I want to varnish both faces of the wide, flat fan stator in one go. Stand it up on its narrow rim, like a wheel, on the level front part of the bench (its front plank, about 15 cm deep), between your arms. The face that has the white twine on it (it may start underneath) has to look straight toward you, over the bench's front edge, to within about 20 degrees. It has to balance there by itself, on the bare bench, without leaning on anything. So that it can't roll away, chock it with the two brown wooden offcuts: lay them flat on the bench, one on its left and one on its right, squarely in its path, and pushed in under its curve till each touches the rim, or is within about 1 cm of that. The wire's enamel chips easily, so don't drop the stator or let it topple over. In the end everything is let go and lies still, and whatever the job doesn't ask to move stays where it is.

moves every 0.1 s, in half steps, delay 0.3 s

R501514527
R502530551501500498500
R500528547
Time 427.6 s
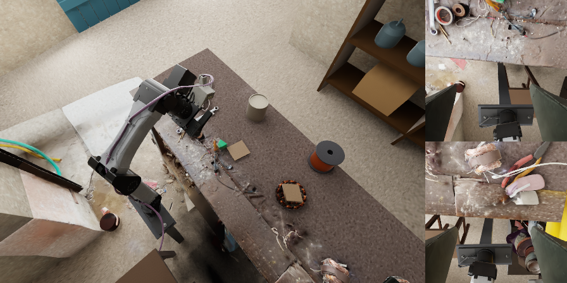C559 R604667230537588531565499424087 L486667365537587533567500426087

R499532548503506500500
R503534559504510498500
R499542570506508499500
R499544570504510501500
R501548571503512503500
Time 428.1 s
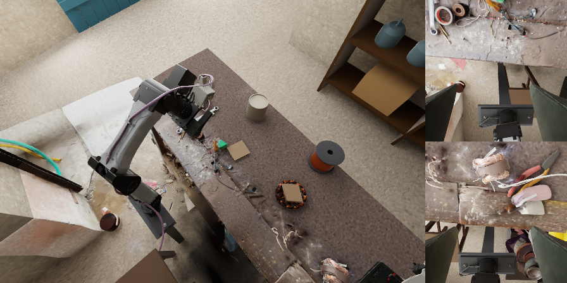C559 R604673241538587533568498427087 L486667365537587533567500426087

R501548574502512501500
R502534548502510501500
R503534547503510500500
R505534556504510498500
R502544572503508500500
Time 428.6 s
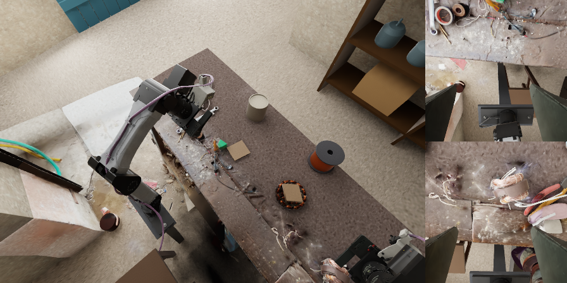C559 R604682256538586534567500426087 L486667365537587533567500426087

R499538548500508503500
R502538548502508501500
R504534558504508498500
R502544572504508498500
R499538548500508500500
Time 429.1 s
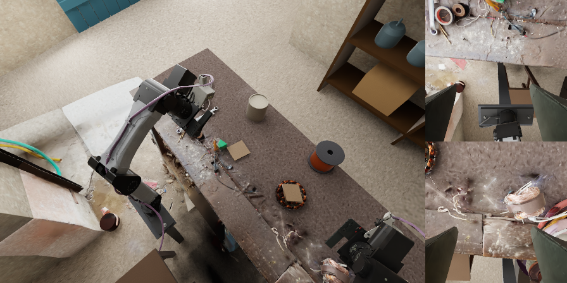C559 R605688267540584536566500425087 L486667365537587533567500426087

R500538547500508500500
R504536558503508497500
R504544573504508498500
R503534552503506500500
R505524554504508498500
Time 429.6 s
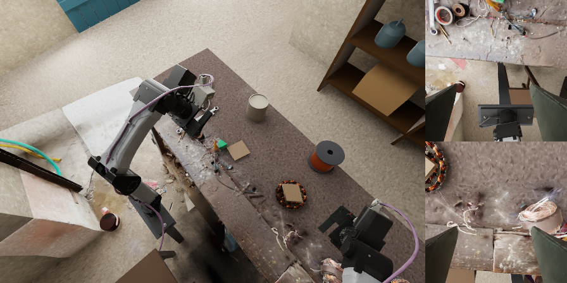C559 R605695279542583537565500424087 L486667365537587533567500426087

R509516567509508495500
R508524585509506495500
R506516562507506495500
R508514562507508495500
R512510573511508493500
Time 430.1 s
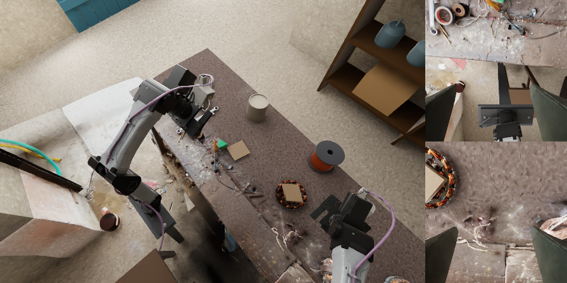C559 R605706291542583536565500424087 L486667365537587533567500426087

R511518590514506493500
R504514564508506496500
R506516562508506496500
R509512573511508493500
R511520587511506493500
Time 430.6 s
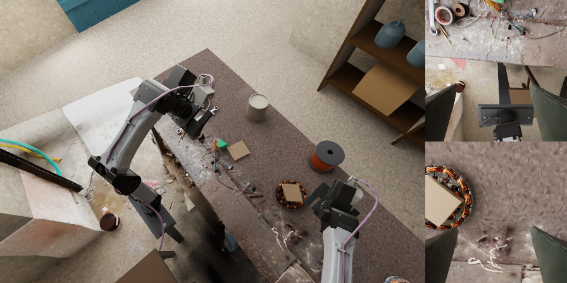C559 R605714303543583536564500424087 L486667365537587533567500426087

R504516564508506496500
R506518565508506496500
R508514575511506493500
R508520587511506493500
R502518564508506496500
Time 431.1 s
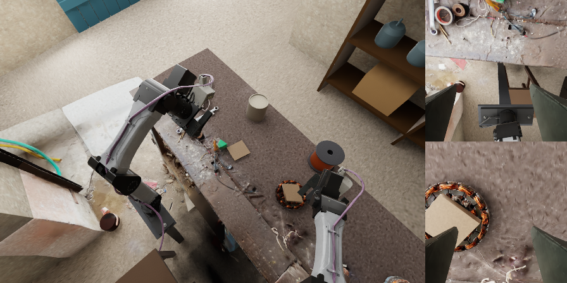C559 R605720314545581537564500423087 L486667365537587533567500426087

R502518557508506496500
R506510552508506496500
R508508553508506496500
R503512547505506497500
R501510540505506497500
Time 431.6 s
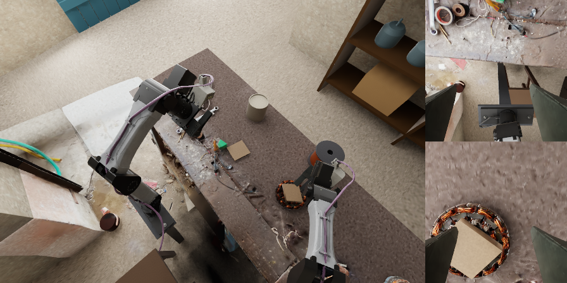C559 R607725326547579540563502422087 L486667365537587533567500426087

R500504534505504497500
R501500530505504497500
R501500527507504498500
R502502525507504498500
R499504526504504498500
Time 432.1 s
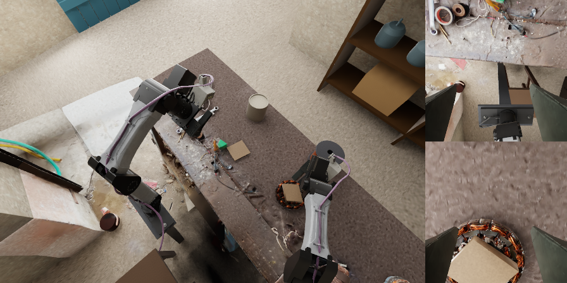C559 R607729332548578540563501422087 L486667365537587533567500426087

R500504528504504498500
R499502523505504497500
R499500517505504497500
R500496513504504498500
R499496510504504498500
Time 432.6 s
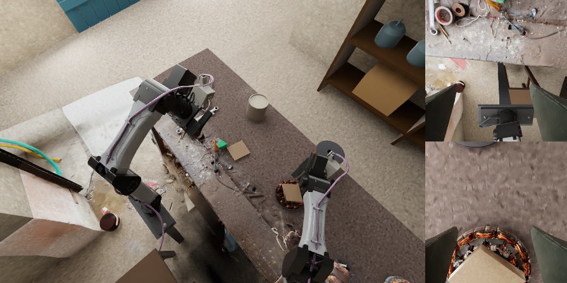C559 R607731335548578540563501422087 L486667365537587533567500426087

R499496510506504499500
R499496510506504499500
R498498509
R498498506
R501500506
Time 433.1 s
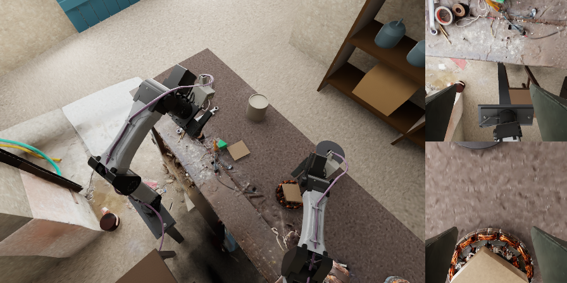C559 R607730336549577541562502422087 L486667365537587533567500426087

hold
hold
hold
R502494501
R502496501
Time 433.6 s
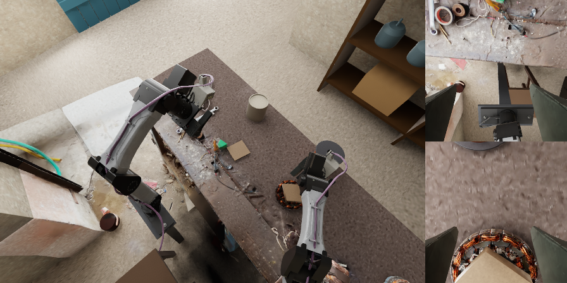C559 R607731337549577541561503421087 L486667365537587533567500426087

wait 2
R497516500496500499500
R493534499492500501500
R488550498489500504500
R482560493486500504500
R485548493489500504500
R482532490492500504500
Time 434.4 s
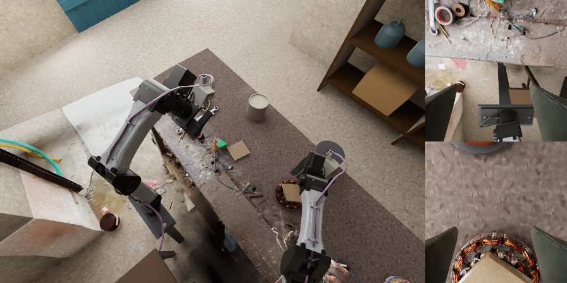C559 R607733338549577540561502421087 L486667365537587533567500426087

R482518487495500503500
R483516486495500503500
R480510483492500504500
R476496485493500505500
R472494484495500506500
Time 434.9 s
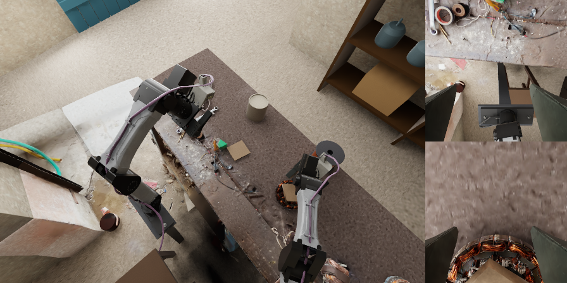C559 R605742337548580536561499421087 L486667365537587533567500426087

R469492487498498506500
R466492485496498507500
R462494484495498509500
R463494485495496509500
R465494486495496509500
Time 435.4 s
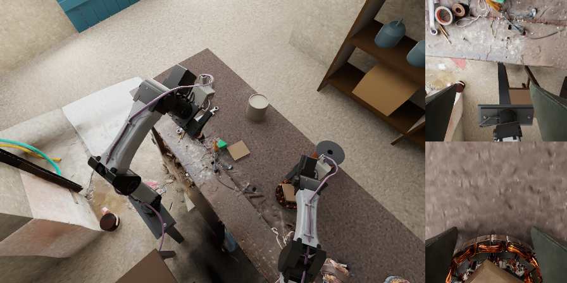C559 R605742336549580535560498420087 L486667365537587533567500426087

R465494489496494507500
R466494490496494507500
R465494489496494507500
R466494490495494509500
R472494493495494506500
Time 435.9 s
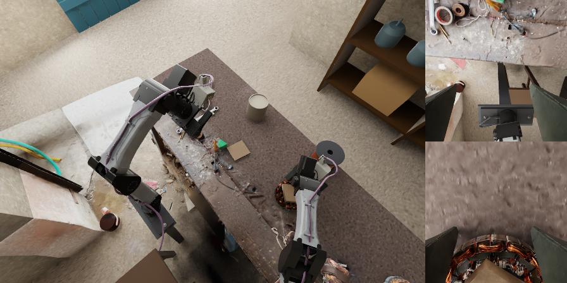C559 R604742335549580534559498419087 L486667365537587533567500426087

R480494499499496504500
R486494501
R489496501
R493496502
R497496503
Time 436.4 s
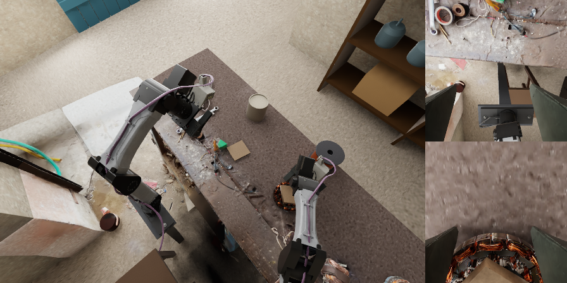C559 R601741334548582533560497420087 L486667365537587533567500426087

R497496503
R499496504
R499496504
R500496503
R500496503
R500496503
R500496503
R500496503
R500496503
R487498497499500504500
R471498491495500509500
R452498486491502514500
R442498483489504517500
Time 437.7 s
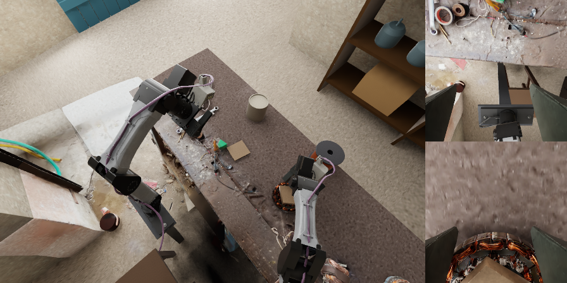C559 R600741333546582533561497420087 L486667365537587533567500426087

R439500486490506518500
R445506488493508518500
R448516488493512518500
R446522484490514518500
R439522483492514519500
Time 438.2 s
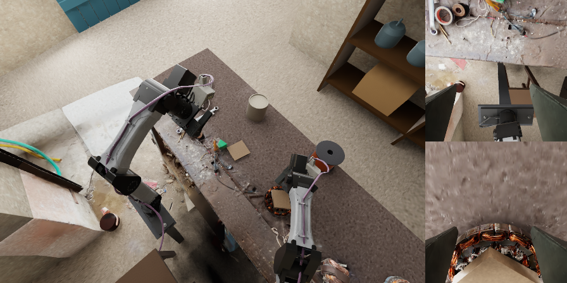C559 R587739328536590524562496422087 L486667365537587533567500426087

R435528485493512518500
R438532477492514516500
R432532469489514517500
R429532469490512515500
R431530471493510512500
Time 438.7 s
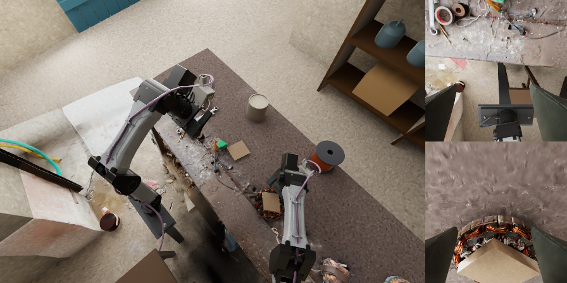C559 R575738324528594518558498419087 L486667365537587533567500426087

R432528472494508510500
R437526473496508507500
R441524474496508505500
R447522476497508503500
R466522482496506502500
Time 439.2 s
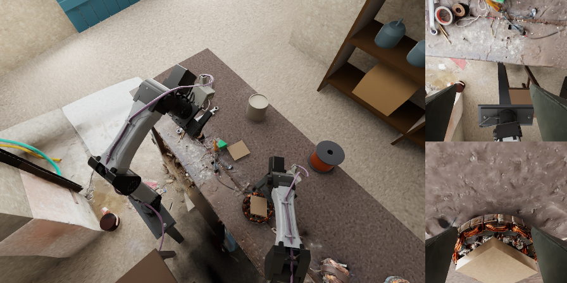C559 R562739319523596514556498417087 L486667365537587533567500426087

R474522484497506500500
R482522485497506500500
R484522484497508500500
R487522487497506500500
R488524490
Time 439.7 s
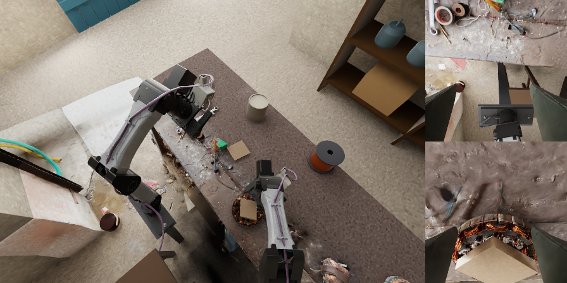C559 R553740316522597514556499417087 L486667365537587533567500426087

R489524488
R489526488
R489526488
R489526488
R489526488496504499500
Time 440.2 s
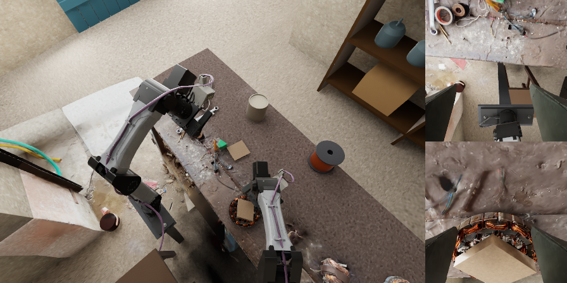C559 R550740315522597514555499417087 L486667365537587533567500426087

R493526489496504499500
R498526490496504499500
R501526490496506499500
R502524491497506500500
R502526491496504499500
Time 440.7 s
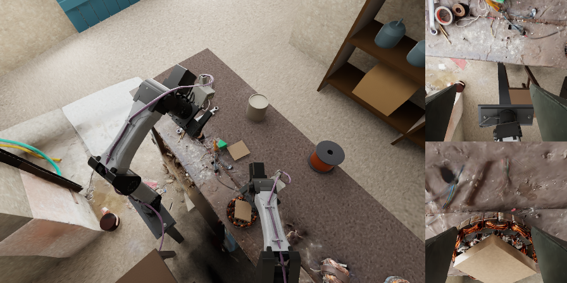C559 R547740315522597514556499417087 L486667365537587533567500426087

R502524491496504499500
R502524491
R501522493
R501524493
R501522493
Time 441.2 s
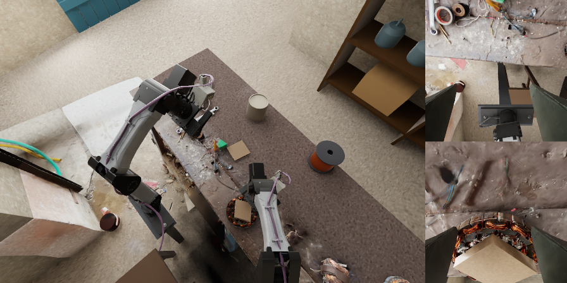C559 R548740315523596515555500416087 L486667365537587533567500426087

R501522493
R501522493
R501522493
R501522493
R501522493
R501522493
R517504498498494496500
R535488505503488490500
R540466508512476486500
R549442510518466481500
R542424506522458480500
R536408504525454476500
R524408499528454476500
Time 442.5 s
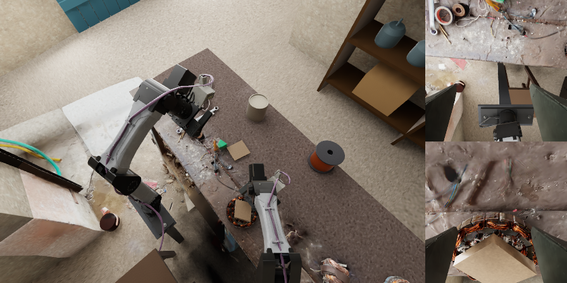C559 R547739315522595520561503421087 L486667365537587533567500426087

R511420496529452475500
R496442486526452472500
R487458481524452471500
R488464480524456471500
R496462483523462472500
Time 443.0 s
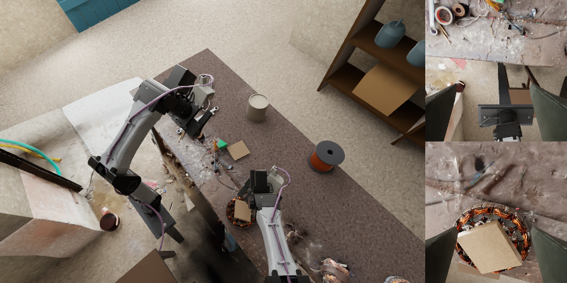C559 R545729315520587545580511442087 L486667365537587533567500426087

R506462490518470476500
R509462495516476477500
R513464500517480480500
R513466500517482480500
R514464502515484482500
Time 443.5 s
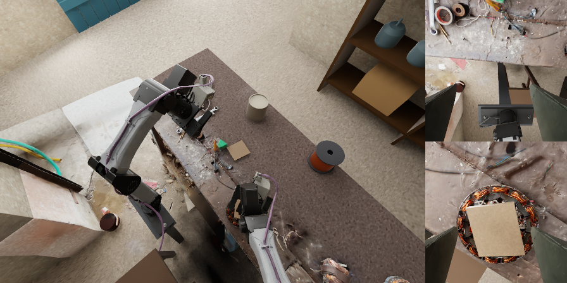C559 R537727311514579559593510465087 L486667365537587533567500426087

R516464503514488483500
R516464506514488483500
R515464507517488483500
R519466505514492483500
R523466506510496485500
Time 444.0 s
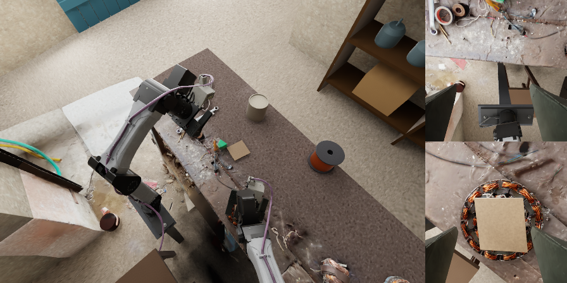C559 R534727309510575565597508475087 L486667365537587533567500426087

R529466512509500486500
R530466514510502488500
R530466514509502489500
R530466514509502489500
R527470512508504491500
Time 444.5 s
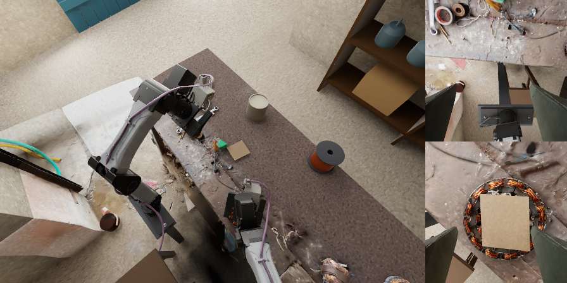C559 R533727308509573567598506480087 L486667365537587533567500426087

R521476512506504492500
R519482511505504494500
R514486512505504497500
R507486511
R501488508
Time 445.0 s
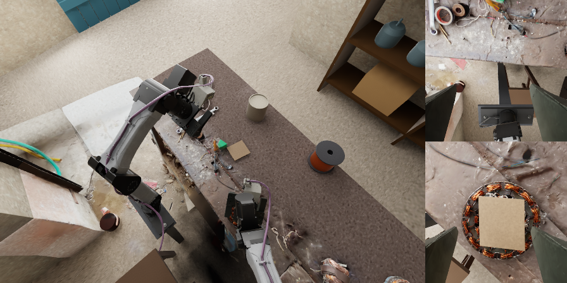C559 R535724308511572569598503481087 L486667365537587533567500426087

R501492506
R499494504
hold
hold
hold
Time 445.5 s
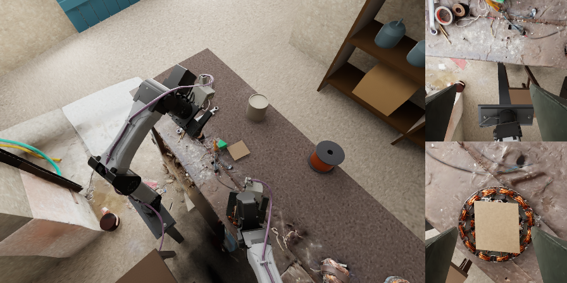C559 R536723309512570570598502480087 L486667365537587533567500426087

hold
R498514499497498500500
R498526496493496499500
R498544493487494500500
R498556490486494498500
R498562490483494499500
R495570488480494499500
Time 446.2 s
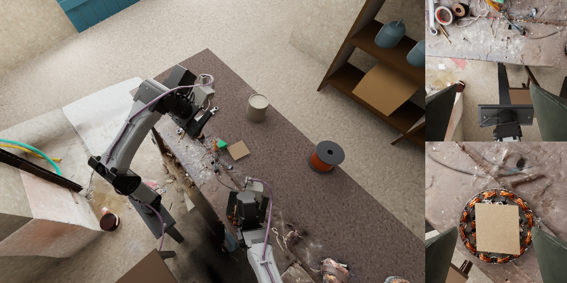C559 R536722310512570571598502480087 L486667365537587533567500426087

R496568486482494500500
R495562488482496500500
R496560486484496500500
R495558488484496500500
R494558485484496500500
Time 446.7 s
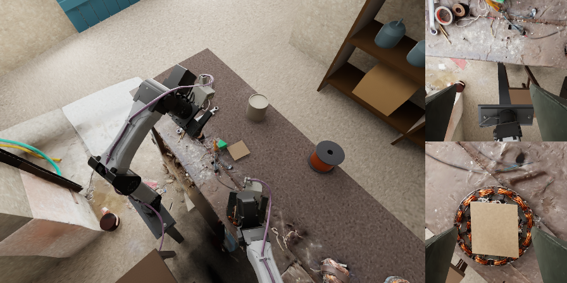C559 R536727310513572568598500481087 L486667365537587533567500426087

R494560485483496502500
R494556485484496500500
R493552486486496501500
R495546488486496501500
R495544488486496501500
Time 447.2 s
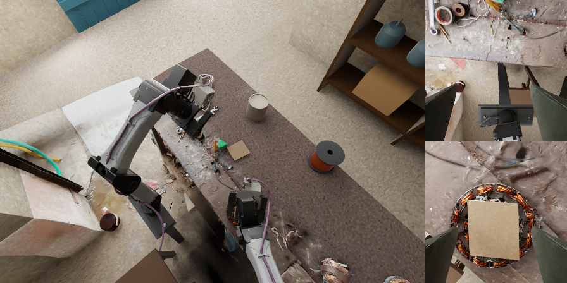C559 R536730309513574566598499481087 L486667365537587533567500426087

R495544488489496501500
R495542488489496501500
R495536488489496501500
R496524489492498501500
R499514492
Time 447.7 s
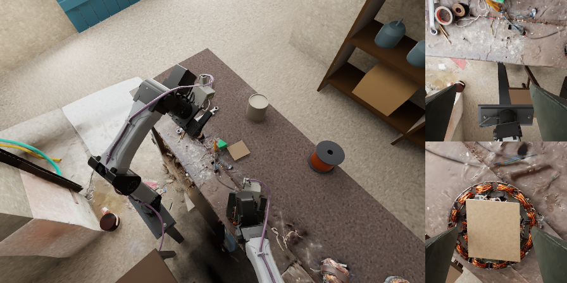C559 R536733309512575564598499482087 L486667365537587533567500426087

R499506494
R501504496
R501504496
R500504497
hold
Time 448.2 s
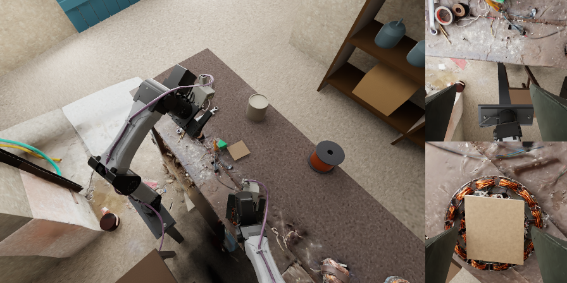C559 R536735308511577562599499483087 L486667365537587533567500426087

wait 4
R501500498500500500469
R500500500500500500469
R498500499500500500483
R500500500500500500491
R500500500500500500491
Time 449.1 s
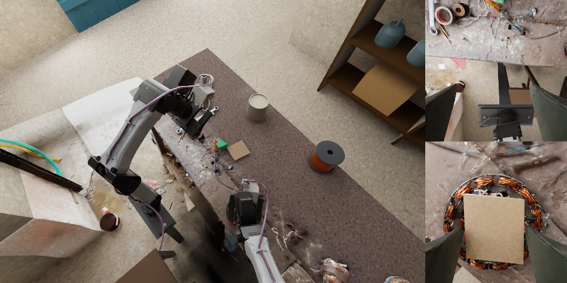C559 R536736308512578562599499483066 L486667365537587533567500426087

R498500499500500500491
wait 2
R500498500
hold
R501484498506498499490 L508508494
R504472495508496499490 L516516487499502502500
R513466482511488499490 L533532476497506503500
R523458470513480497490 L542542465497506503500
R526456469513480497490 L538540464499504504500
R528458469514474496490 L536540463499502504500
